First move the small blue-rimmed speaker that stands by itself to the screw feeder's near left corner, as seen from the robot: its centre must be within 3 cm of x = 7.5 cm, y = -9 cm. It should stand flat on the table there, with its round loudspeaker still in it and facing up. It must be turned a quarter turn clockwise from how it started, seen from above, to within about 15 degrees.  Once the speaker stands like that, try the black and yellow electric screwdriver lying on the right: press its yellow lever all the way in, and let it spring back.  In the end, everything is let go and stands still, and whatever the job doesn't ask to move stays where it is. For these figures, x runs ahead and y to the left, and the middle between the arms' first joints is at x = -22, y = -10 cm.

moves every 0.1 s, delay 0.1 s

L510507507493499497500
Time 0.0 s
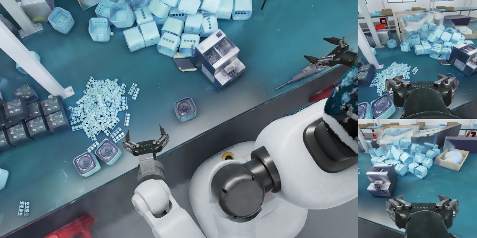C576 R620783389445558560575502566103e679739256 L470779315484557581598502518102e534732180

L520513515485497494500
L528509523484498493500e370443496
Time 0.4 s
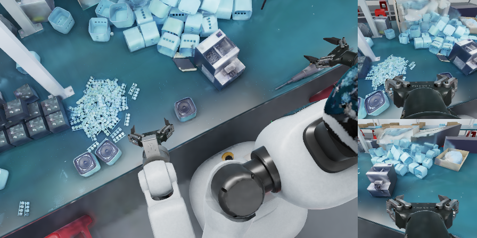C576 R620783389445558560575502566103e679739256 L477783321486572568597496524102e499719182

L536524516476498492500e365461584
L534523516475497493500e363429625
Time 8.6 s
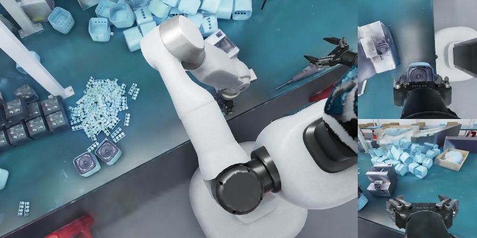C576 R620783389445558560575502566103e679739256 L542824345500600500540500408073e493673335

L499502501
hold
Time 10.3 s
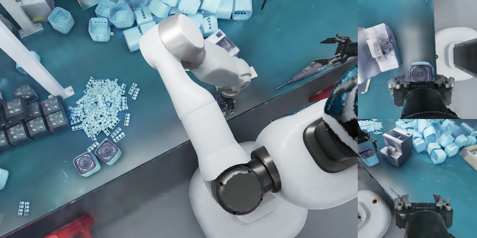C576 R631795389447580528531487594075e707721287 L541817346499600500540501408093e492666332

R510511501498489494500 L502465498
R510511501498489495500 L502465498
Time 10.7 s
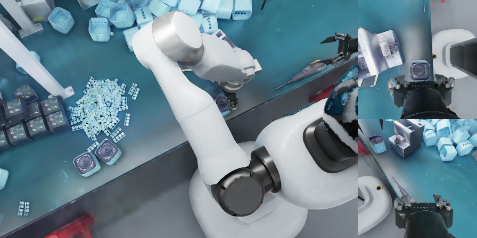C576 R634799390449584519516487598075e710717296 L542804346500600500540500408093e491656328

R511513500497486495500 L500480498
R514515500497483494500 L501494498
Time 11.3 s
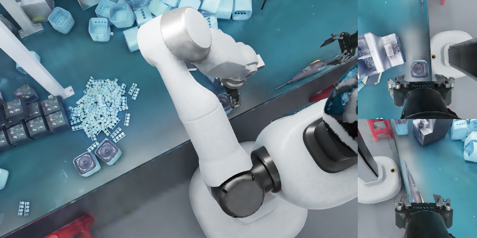C576 R641806390456590497479493598075e713708318 L542798346500600500539501408093e495647325

R509510499497489498500
R510509502498489497500
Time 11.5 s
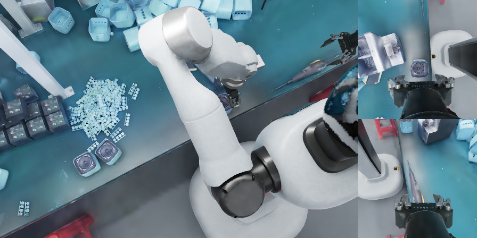C576 R642808389457590493474494596075e712706321 L542798345500600500539500408093e495647325

R506506501498493498500
R505505500498495499500
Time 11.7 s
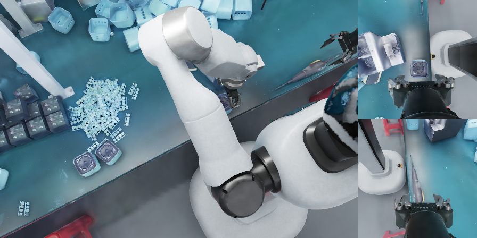C576 R643809390459591489467496594075e712704326 L542797345500600500539500408093e495647325

R505505500499494499500
R506505501499494499500
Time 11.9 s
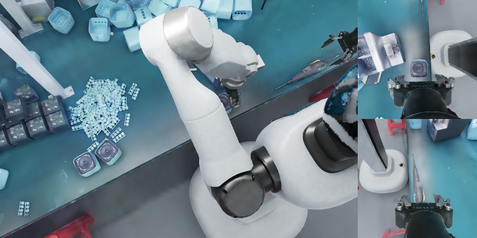C576 R644810390460591486462498592075e711702330 L542797345500600500539500408093e495646325

R505505501498494499500
R505505501498495499500
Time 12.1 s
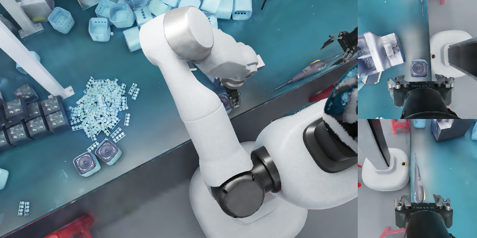C576 R645811390461591484459498591075e711700332 L542797345500600500539500408093e495646325

R506505501499495499500
R504504501499496499500
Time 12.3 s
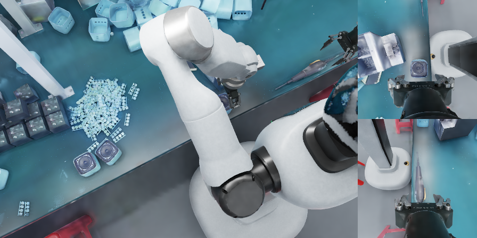C576 R646812390462591481454500589075e710697337 L542797345500600500539500408093e495646325

R502502501
hold
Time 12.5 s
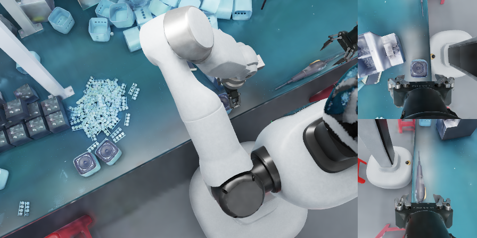C576 R646812390463591480453500588075e709696338 L542797345500600500539500408093e496646325

hold
hold
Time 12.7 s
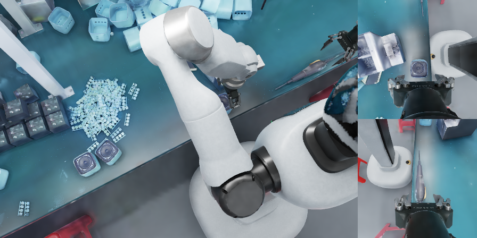C576 R647813390463591480453501588075e709695340 L542797345500600500539500408093e496646325

hold
R495512497
R491522494500499500500
R495521491
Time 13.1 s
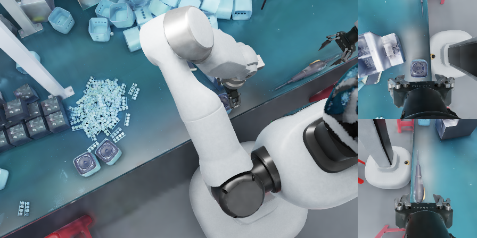C576 R644815390462591481453499588075e708694342 L542797345500600500539500408093e496646325

R497517493
R496515495
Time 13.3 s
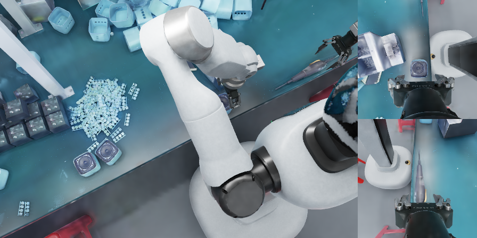C576 R643820389463591480453500588075e704689349 L542797345500600500539500408093e496646325

R497514495
R498511495
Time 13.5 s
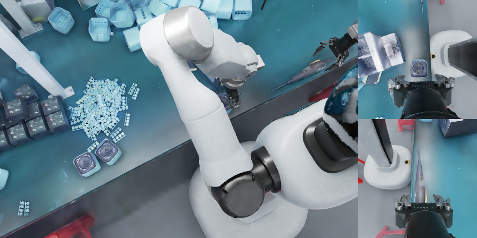C576 R642823388463591480452500588075e702688353 L542797345500600500539500408093e496646325

R499508497
R499506498
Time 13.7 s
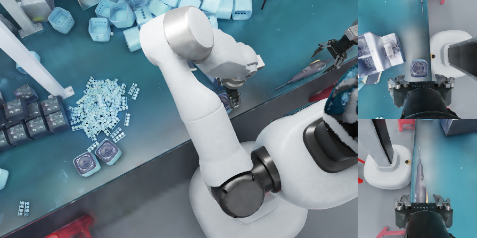C576 R641825387463591480452500588075e700687356 L542797345500600500539500408093e496646325

R499506498
R498505498
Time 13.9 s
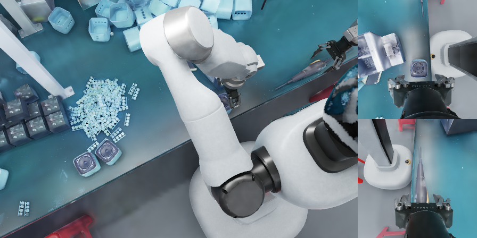C576 R641826387463591479452500588075e700687357 L542797345500600500539500408093e496646325

R498505499
R497505500
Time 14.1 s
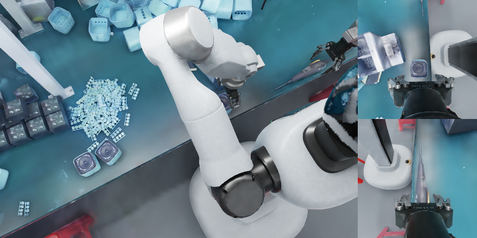C576 R641827386463591479452501588075e699686358 L542797345500600500539500408093e496646325

R497504500
R498502501500499500460
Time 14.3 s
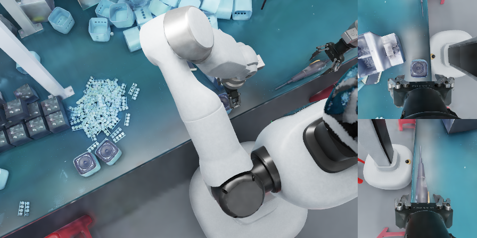C576 R641828386463591479452501588075e698686359 L542797345500600500539500408093e496646325

R499500501500499500460
R499499502501500500460
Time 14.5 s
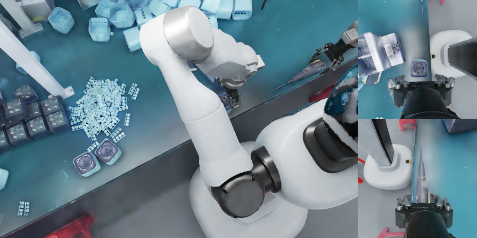C576 R640828386464591479452501588045e697686360 L542797345500600500539500408093e496646325

R500499501501500500478
R499499500500500500484
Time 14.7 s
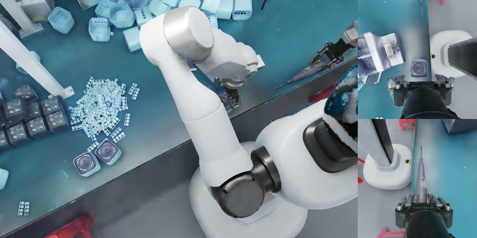C576 R640828386464591479452501588040e697686360 L542797345500600500539500408093e496646325

R499500500500500500484
R499500500500500500484
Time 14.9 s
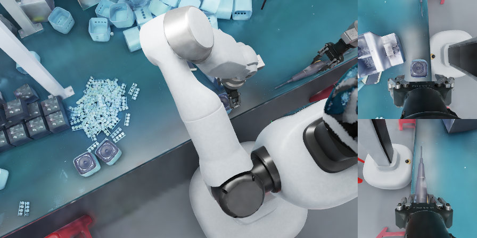C576 R640828386464591479452501588040e697686360 L542797345500600500539500408093e496646325

hold
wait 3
R500500501500500501525
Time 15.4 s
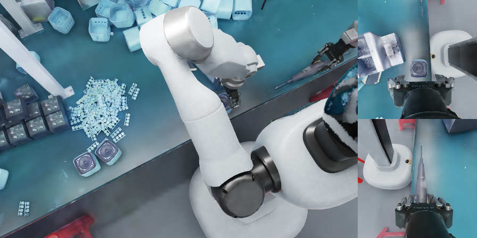C576 R640828386464591479452501588040e697686360 L542797345500600500539500408093e496646325

R500500501500500501525
R501500501500500500520
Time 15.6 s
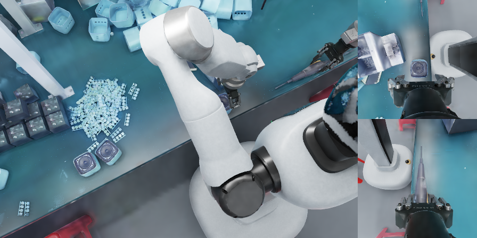C576 R640828386463591479452500588051e697686360 L542797345500600500539500408093e496646325

R500500500500500500506
hold
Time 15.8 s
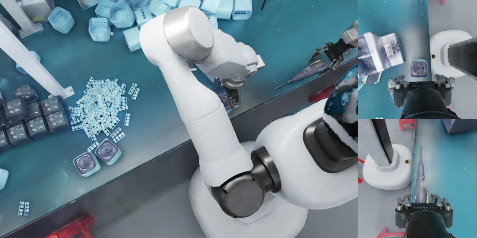C576 R640828386463591479452500588063e697686360 L542797345500600500539500408093e496646325

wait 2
R504491502500500500510
R507482504500500500510
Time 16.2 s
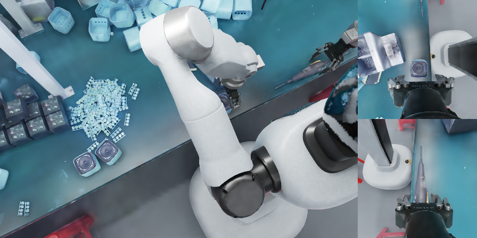C576 R641827386463591479452500588065e698686359 L542797345500600500539500408093e496646325

R511472507500500500507
R513465508
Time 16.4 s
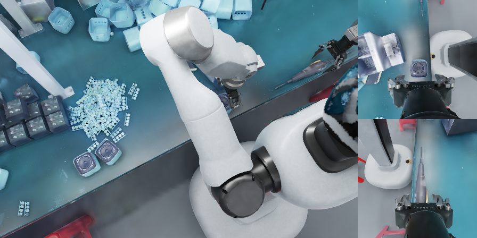C576 R643823387464591478451501587072e702688353 L542797345500600500539500408093e496646325

R511461513
R509459514502502502500
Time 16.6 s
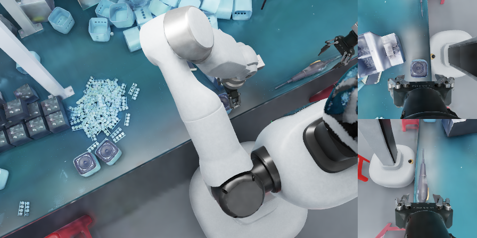C576 R647816388465591477450503587073e707693343 L542797345500600500539500408093e496646325

R504475510502502502500e508520474
R499492506
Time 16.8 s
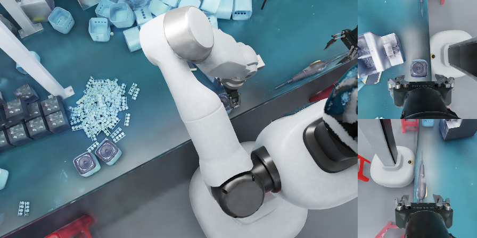C576 R649808391463591480452500588073e710699335 L542797345500600500539500408093e496646325

hold
hold
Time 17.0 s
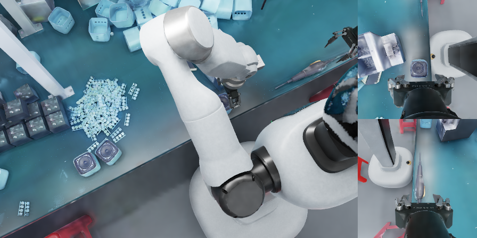C576 R649808391463591479452500588073e710700334 L542797345500600500539500408093e496646325

hold
hold
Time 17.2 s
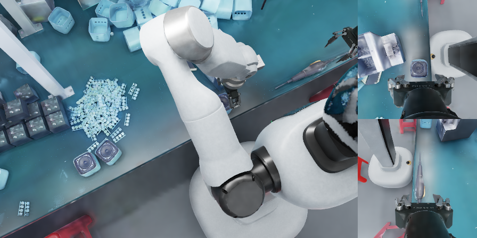C576 R649808391463591479452500588073e710700334 L542797345500600500539500408093e496646325

hold
hold
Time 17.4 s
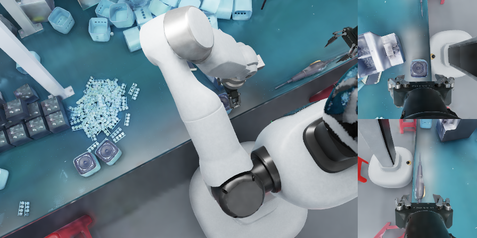C576 R649808391463591479452500588073e710700334 L542797345500600500539500408093e496646325

hold
hold
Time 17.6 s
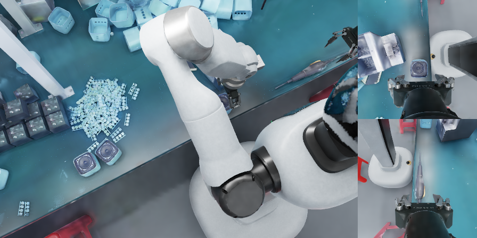C576 R649808391463591479452500588073e710700334 L542797345500600500539500408093e496646325

hold
hold
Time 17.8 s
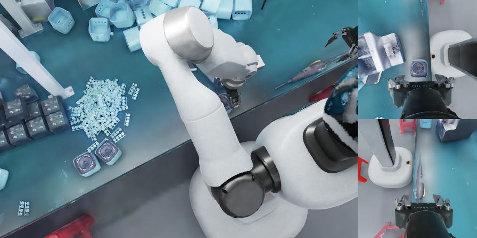C576 R649808391463591479452500588073e710700334 L542797345500600500539500408093e496646325

hold
hold
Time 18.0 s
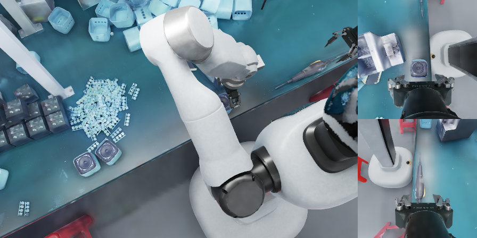C576 R649808391463591479452500588073e710700334 L542797345500600500539500408093e496646325

hold
hold
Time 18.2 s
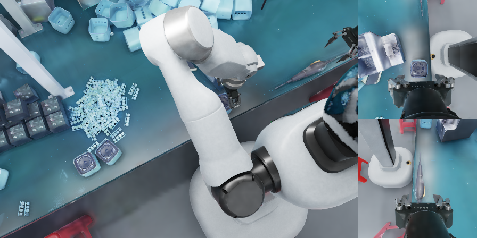C576 R649808391463591479452500588073e710700334 L542797345500600500539500408093e496646325

done
